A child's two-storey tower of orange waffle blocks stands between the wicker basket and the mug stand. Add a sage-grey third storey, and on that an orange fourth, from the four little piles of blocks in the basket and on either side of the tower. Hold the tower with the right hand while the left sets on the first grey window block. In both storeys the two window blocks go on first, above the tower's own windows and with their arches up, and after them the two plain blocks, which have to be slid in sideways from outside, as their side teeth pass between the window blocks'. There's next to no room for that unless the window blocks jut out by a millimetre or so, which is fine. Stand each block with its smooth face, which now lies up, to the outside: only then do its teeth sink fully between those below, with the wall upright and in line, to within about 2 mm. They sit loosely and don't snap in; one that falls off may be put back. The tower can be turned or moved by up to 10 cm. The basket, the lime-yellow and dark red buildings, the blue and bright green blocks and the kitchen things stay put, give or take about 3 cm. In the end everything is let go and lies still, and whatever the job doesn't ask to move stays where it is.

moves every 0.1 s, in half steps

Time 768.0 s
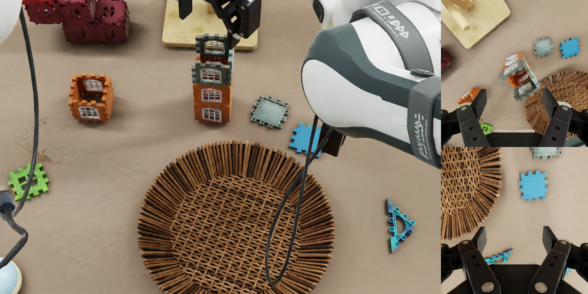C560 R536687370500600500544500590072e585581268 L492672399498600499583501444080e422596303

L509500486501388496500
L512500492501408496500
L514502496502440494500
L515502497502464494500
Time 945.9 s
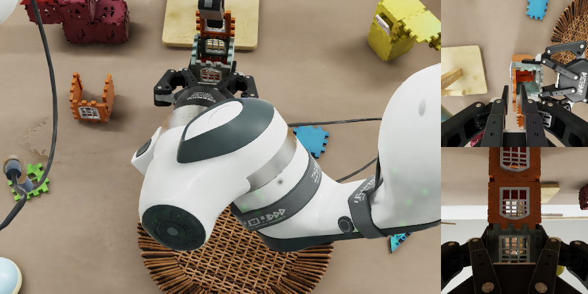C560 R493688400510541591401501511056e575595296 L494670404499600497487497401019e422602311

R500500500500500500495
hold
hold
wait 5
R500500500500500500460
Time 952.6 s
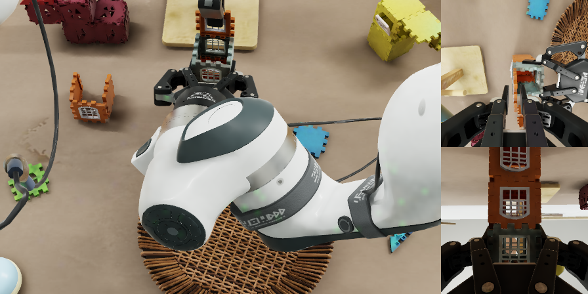C560 R493688400510541591401501511055e575595296 L494670404500600497487497401015e422602311

L498500499500498500493
hold
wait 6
L498498499500500500495
L500498500500500500495
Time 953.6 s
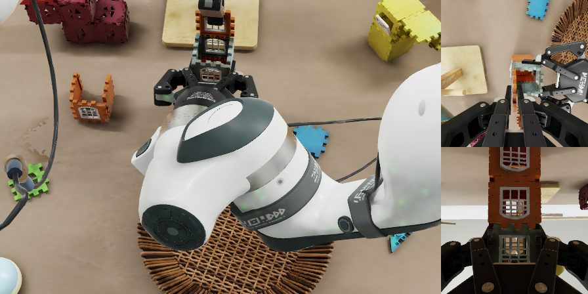C560 R493688400510541591401501511055e575595296 L494670404499600497488497401009e422602311

L500500500500500500495
hold
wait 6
L500500500500500500493
L500500500500500500493
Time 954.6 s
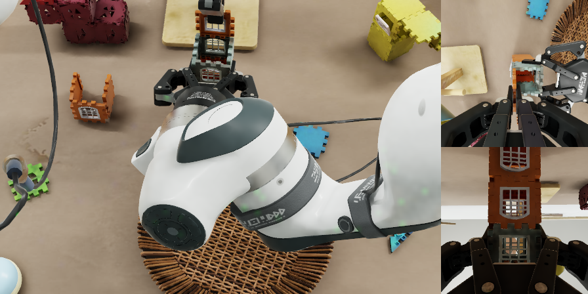C560 R493688400510541591401501511055e575595296 L494670404499600497488497401006e422602311

L500500500500500500493
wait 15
L500498500
L499498502
hold
L499500502
hold
hold
hold
hold
hold
hold
hold
hold
hold
L502500501500500500514
hold
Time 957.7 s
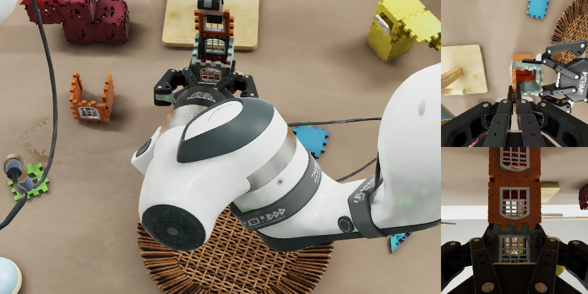C560 R493688400510541591401501511055e575595296 L494670404499600497488497401011e422602311

hold
L502500501500500500493
L502500501500500500490
L502500501500500500491
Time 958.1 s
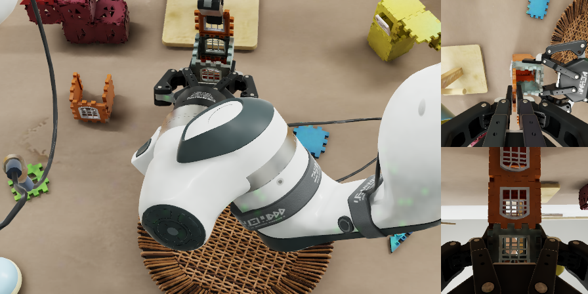C560 R493688400510541591401501511055e575595296 L494670404499600497488497401009e422602311

hold
hold
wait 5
L502500501500500500512
L503500500500500500512
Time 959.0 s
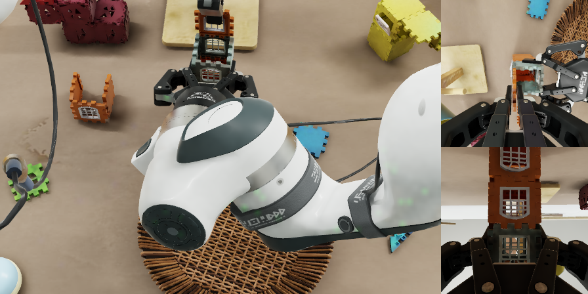C560 R493688400510541591401501511055e575595296 L494670404499600497488497401016e422602311

L503500500500500500511
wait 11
L497496500
L497492500
L497480500
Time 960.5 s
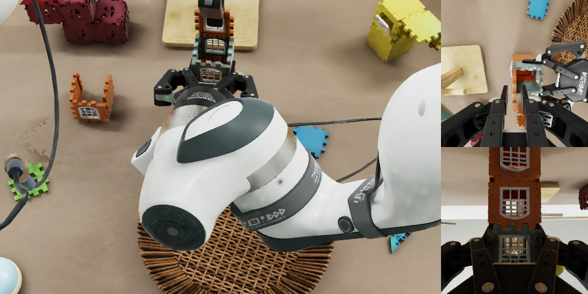C560 R493688400510541591401501511054e575595296 L494669404499600497488497401022e422602311

L500468500
L500460500
L500456500
L491466498
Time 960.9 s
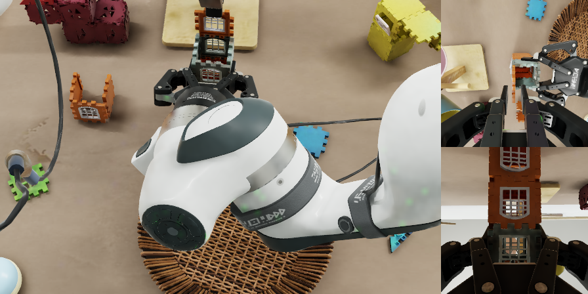C560 R493688400510541591401501511054e575595296 L494664404499600497488497401022e422602311

L481474497
L452486489
L426492480501500498500
L391494469501498498500
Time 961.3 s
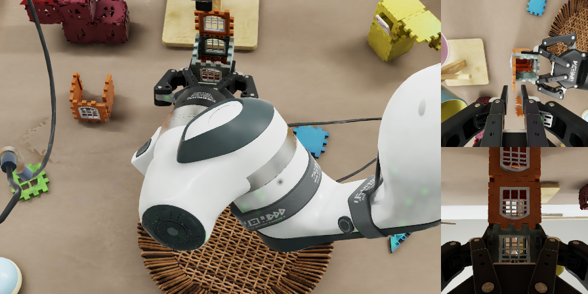C560 R493688400510541591401501511054e575595296 L489662404498600497490497401022e420600309

L371494458
L359504447504500498500
L354516444505500497500
L355540439505500497500
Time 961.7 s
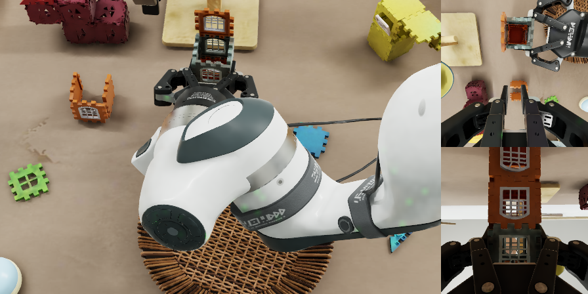C560 R493688400510541591401501511054e575595296 L471661401498600497492497400022e412592300

L355562439505500497500
L367584441505502497500
L380596444505502497500
L406604450505502497500
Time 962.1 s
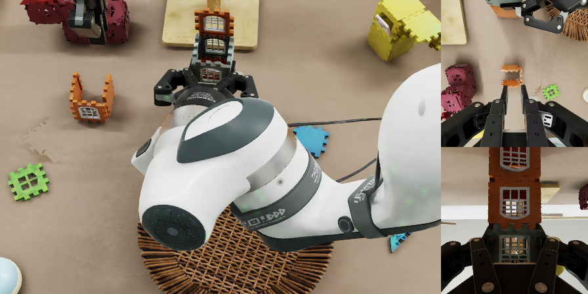C560 R493688400510541591401501511054e575595296 L453672396498600497493497400022e407586290

L424604457505502497500
L450602466507502495500
L468598473505504494500
L478588479505504494500
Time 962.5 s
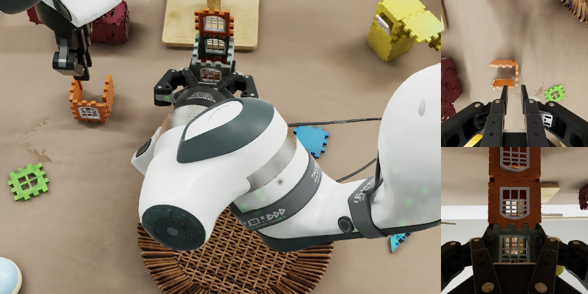C560 R493688400510541591401501511054e575595296 L447687393498600498494498400022e406585288

L484580484504504495500
L488568490504504495500
L488558495505502497500
L486544498505502497500
